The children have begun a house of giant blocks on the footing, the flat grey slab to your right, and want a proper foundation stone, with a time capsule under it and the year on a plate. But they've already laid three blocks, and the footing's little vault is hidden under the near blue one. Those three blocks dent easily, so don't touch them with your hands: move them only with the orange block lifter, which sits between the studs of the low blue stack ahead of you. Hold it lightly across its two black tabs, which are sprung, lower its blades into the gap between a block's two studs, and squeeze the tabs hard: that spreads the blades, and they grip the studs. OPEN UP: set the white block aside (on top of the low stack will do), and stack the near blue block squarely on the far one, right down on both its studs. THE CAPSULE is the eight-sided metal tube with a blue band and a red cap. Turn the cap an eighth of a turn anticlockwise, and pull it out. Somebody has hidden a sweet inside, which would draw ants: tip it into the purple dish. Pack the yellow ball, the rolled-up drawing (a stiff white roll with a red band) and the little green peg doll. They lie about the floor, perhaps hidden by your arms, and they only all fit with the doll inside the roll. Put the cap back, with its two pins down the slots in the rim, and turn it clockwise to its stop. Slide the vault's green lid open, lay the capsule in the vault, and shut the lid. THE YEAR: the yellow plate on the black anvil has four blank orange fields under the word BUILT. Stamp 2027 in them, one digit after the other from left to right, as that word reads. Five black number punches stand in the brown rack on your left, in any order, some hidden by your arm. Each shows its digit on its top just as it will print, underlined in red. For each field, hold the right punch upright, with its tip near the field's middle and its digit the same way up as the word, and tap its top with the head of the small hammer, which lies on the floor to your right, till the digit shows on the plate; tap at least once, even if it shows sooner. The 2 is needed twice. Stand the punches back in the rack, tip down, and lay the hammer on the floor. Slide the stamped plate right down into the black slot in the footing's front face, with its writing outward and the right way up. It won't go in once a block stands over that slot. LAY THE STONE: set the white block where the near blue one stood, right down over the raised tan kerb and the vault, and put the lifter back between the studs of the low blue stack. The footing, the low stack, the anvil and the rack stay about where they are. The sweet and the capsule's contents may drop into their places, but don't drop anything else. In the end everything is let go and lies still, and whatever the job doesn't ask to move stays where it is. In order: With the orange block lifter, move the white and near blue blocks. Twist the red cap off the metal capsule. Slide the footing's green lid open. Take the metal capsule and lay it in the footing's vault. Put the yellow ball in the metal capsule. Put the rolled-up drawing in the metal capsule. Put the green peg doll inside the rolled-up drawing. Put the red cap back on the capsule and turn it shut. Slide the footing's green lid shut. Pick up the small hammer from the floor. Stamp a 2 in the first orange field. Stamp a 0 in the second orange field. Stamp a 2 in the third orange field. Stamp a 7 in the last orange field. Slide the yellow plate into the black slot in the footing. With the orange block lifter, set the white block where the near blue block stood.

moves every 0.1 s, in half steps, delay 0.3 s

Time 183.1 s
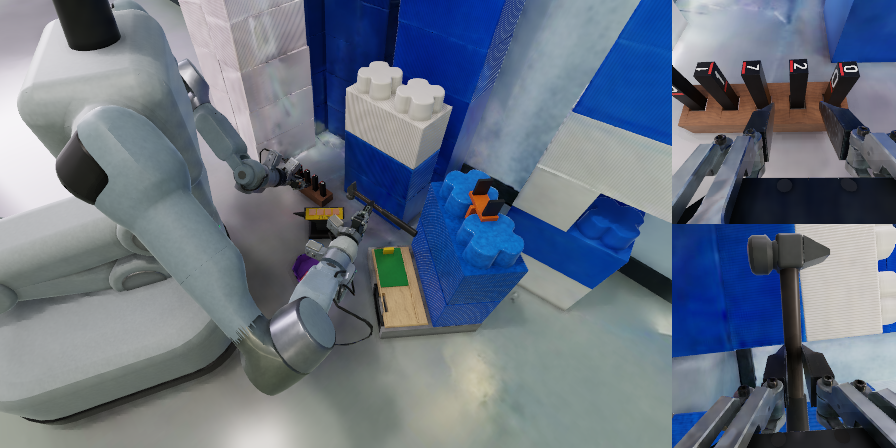C552 R526685415547501588505400498014e480620286 L471731482552566554572500431041e377635496

R506486515498494494490 L506496498
R504486511 L506496498e493506492
R502490506 L506496498e493506492
R501492504 L505498496
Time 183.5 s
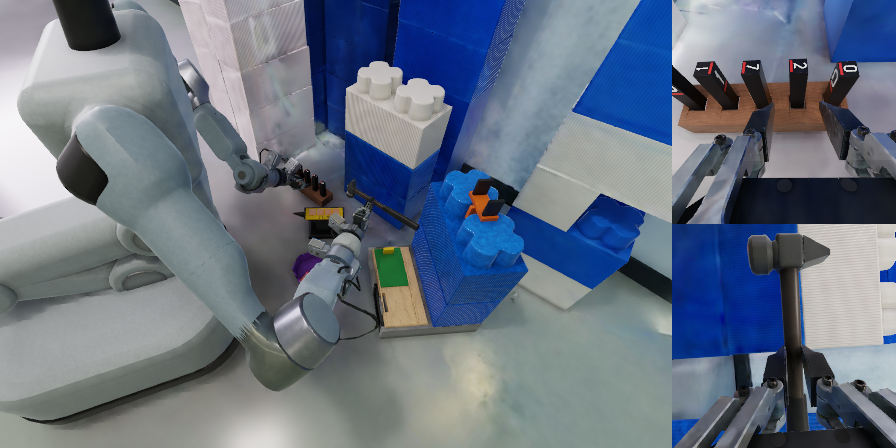C552 R527685417544501590501400501014e482619287 L471731482552566554572500431041e377635496

R501490504 L507496495
R501490504 L507496495
R501490504 L507496495
R501490504 L507496495
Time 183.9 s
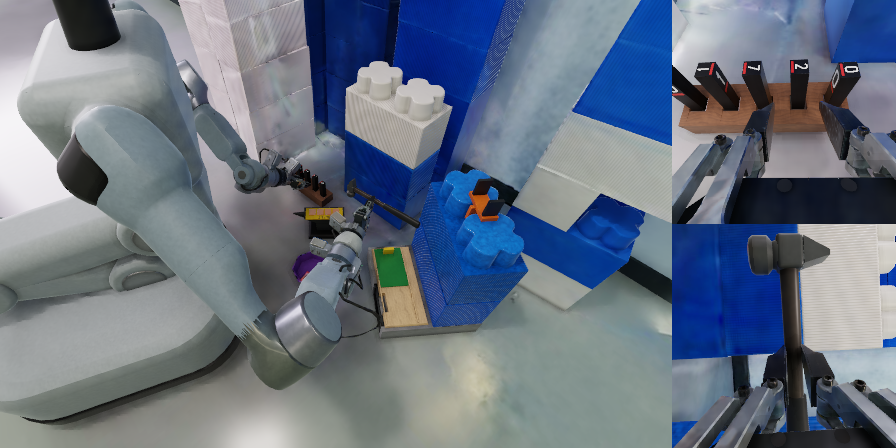C552 R527684418543501590501400501014e482619287 L471730482552566554572500431041e376635495

R501490504 L507496495
R501492504 L505498496
R501494502
R501496502
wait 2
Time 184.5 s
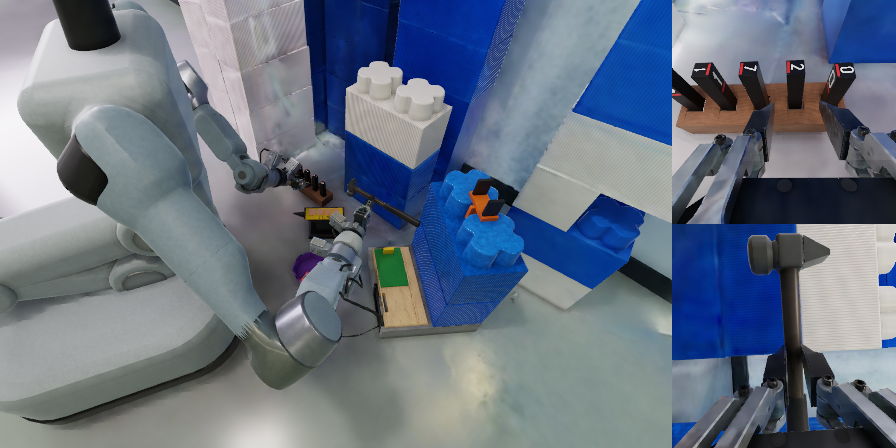C552 R527684418543501590500400501014e482619287 L471730481552566554572499431041e376635495

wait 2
L511512511
L521524522
L513518523
L510516522
L513520517
